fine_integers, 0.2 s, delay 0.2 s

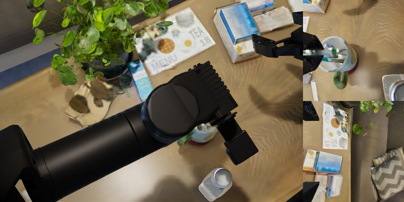R 429 -385 222, 76 2 -64, 3 -100 0, 108. L 358 -173 144, 20 -22 -96, -3 97 -23, 12. Camera 161 68 882, 33 -18 -92, -48 -88 0
42926,-38516,22173,-28363,-356,-13188,10800,35785,-17288,14434,-821,29248,-3338,1208

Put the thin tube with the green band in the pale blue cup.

42909,-38500,22158,-28350,-352,-13182,10708,35092,-17501,12251,-832,29259,-3256,892
